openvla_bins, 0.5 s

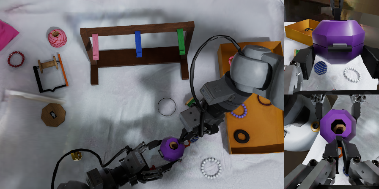R 109 119 1027, -44 59 68, -46 -80 40, 9. L 80 155 1066, 89 -39 25, 46 79 -40, 64. Camera 1229, 0 -32 -95

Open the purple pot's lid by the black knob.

111 126 104 132 137 123 14 128 128 128 128 128 128 60
